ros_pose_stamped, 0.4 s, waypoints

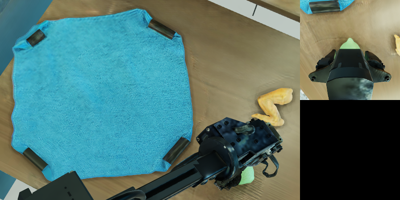R 296 -158 27, 0 -1 -100, 97 -26 1, 56. Camera 103 -116 710, 30 17 -94, 49 -87 0
pose: {position: {x: 0.2958, y: -0.1576, z: 0.0275}, orientation: {x: 0.794, y: 0.608, z: -0.003, w: 0.007}}
gripper: {position: 0.0560}

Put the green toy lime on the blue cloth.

pose: {position: {x: 0.2959, y: -0.1542, z: 0.0239}, orientation: {x: 0.795, y: 0.606, z: 0.001, w: 0.002}}
